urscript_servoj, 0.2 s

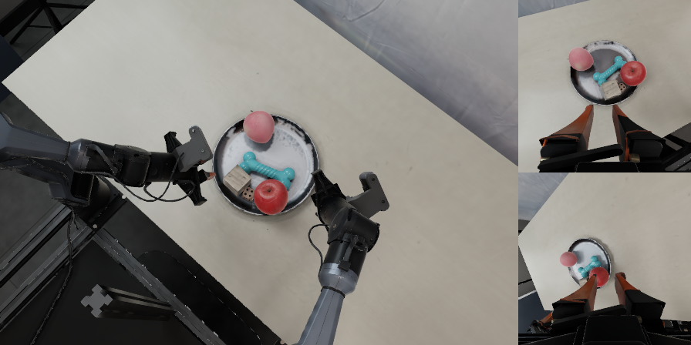R joints 12 86 -65 18 54 33, 307 -133 194, 28 32 -90, -32 -86 -41, 31. L joints -57 68 -36 27 37 -49, 205 114 144, 51 -22 -83, -40 -92 -1, 32. Camera 37 -187 1177, 22 19 -96, 66 -75 0
servoj([0.2015, 1.5073, -1.1294, 0.3134, 0.9402, 0.5824]) # right
rq_move(176) # right
servoj([-0.9895, 1.1784, -0.6268, 0.4711, 0.6472, -0.8614]) # left
rq_move(175) # left

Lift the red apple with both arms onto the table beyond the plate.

servoj([0.2260, 1.6878, -1.2677, 0.3590, 1.0256, 0.6293]) # right
servoj([-1.1239, 1.3269, -0.7176, 0.5552, 0.7152, -0.9996]) # left
